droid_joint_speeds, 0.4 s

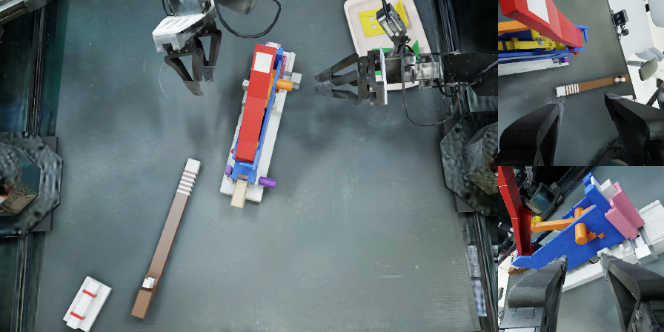R joints -43 -7 66 -49 -54 65, 128 -126 139, 7 97 -24, 73 -21 -65, 31. L joints 35 17 -8 -44 97 49, 102 72 218, -69 -20 -69, -72 32 62, 38. Camera -199 8 874, 24 0 -97, -4 -100 -1

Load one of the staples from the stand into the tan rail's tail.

[0.00, 0.00, 0.00, 0.00, 0.00, 0.00, 0.48, -0.25, -0.19, 0.25, 0.31, -0.01, 0.17, 0.36]
